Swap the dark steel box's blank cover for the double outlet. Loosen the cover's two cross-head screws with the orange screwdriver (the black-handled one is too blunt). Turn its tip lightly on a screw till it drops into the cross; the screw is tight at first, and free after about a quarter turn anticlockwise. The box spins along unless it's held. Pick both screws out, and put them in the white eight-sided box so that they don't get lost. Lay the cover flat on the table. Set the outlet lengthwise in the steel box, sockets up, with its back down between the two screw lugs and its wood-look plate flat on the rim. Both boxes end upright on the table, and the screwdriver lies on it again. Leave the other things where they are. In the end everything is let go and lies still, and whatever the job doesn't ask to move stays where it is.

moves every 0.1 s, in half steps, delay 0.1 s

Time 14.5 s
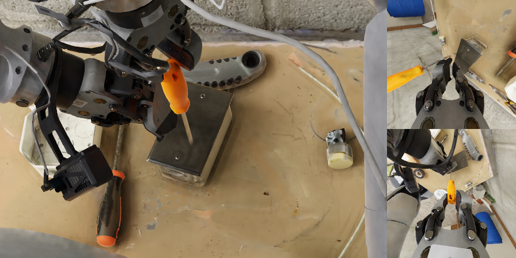C563 R469690357505600501570495571019e516580318 L465723359577563493437578504000e367650311

R509504491498538500490
R509504493498538500490
R509504493498536500490
R509504493500534498490
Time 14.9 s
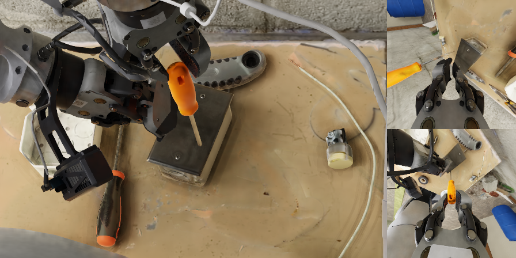C563 R470690356506600500585495553019e519582318 L465723359577563493437578504000e367650311

R509504491500532498490
R507504491498524500490e518514504
R505504493498516500490e516514505
R501504494498508500490
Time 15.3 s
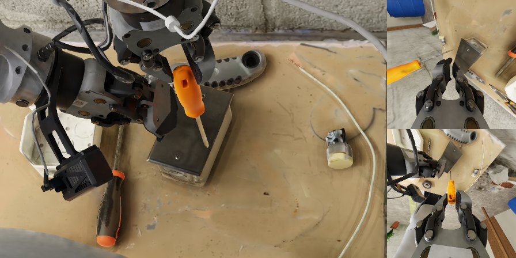C563 R472690356507600499595493531018e522583319 L465723359577563493437578504000e367650311

R499502494
R500502496
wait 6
R503500506 L502504504500500500538
R505500512500498500490 L505510508500500500538
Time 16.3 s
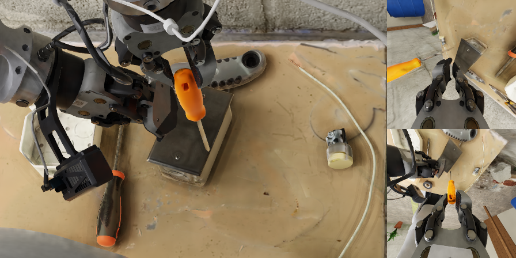C563 R472691355507600498595494529018e522584319 L465723359577563493437578504000e367650311

R511500529502496502490 L509522515500500500529
R514502541502494500490 L512532521500502500509
R516502549502494500490 L512534521e538496523
R515502551502492500490 L508532519e534494521
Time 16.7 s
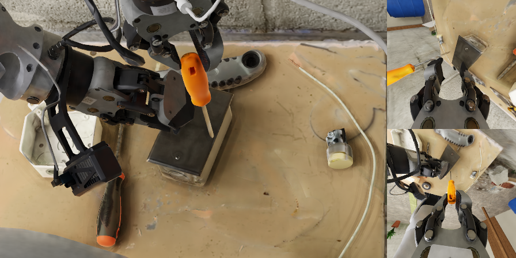C563 R473691360506600498594495533018e522585319 L467728362578563493438578504037e372651313

R506504548500494498490 L501524510
R496504543500494498490 L496516502
R493504529e487524507 L498510500
R490504519e490520505 L498508498
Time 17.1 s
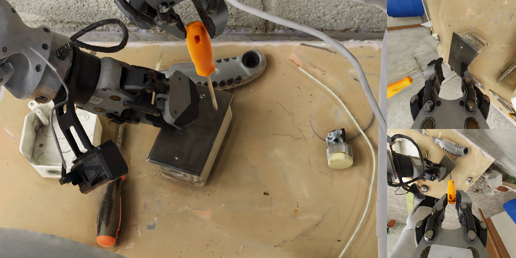C563 R474691369507600498593494537018e518589321 L467732364577563493437578505037e376650315

R483504516500498502490 L500506496
R485502515 L498506496
R487500513502496500490 L498506496
R489500511 L496508496
